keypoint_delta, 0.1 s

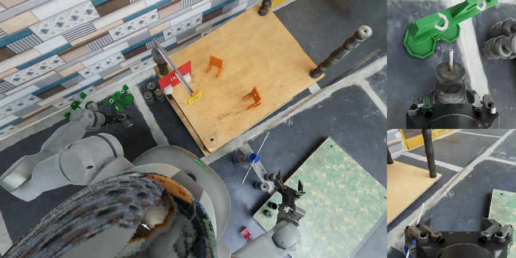R 450 1018 0, 36 57 74, 89 2 -45, 97. L -395 1195 319, 37 90 23, 88 -42 22, 59. Camera 1257, 0 98 21, 100 0 0

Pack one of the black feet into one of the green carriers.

L494505506466517490538484506
